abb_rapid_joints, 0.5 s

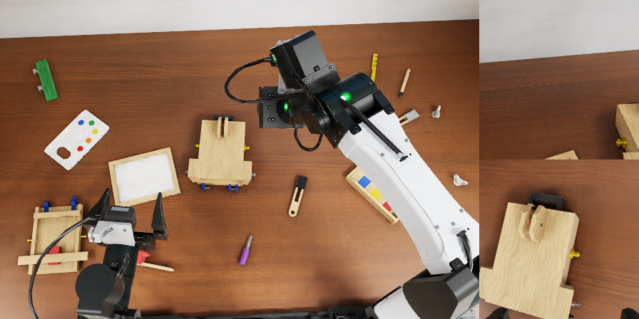R joints 29 98 100 -60 -1 26, 375 -45 259, 46 26 -85, 10 -96 -25, 49. L joints -6 1 1 -5 1 1, 242 219 181, 99 -12 -8, -12 -99 -1, 95. Camera 27 32 896, 37 -2 -93, -5 -100 0
T_ROB_R: MoveAbsJ [28.8,97.7,99.8,-59.9,-0.9,26.3], vmax, fine, tool0;
T_ROB_R: g_MoveTo 49.0;
T_ROB_L: MoveAbsJ [-5.7,0.6,1.4,-5.1,0.5,0.7], vmax, fine, tool0;
T_ROB_L: g_MoveTo 94.6;

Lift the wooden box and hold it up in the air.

T_ROB_R: MoveAbsJ [34.9,115.7,118.9,-68.8,6.2,35.9], vmax, fine, tool0;
T_ROB_R: g_MoveTo 47.9;
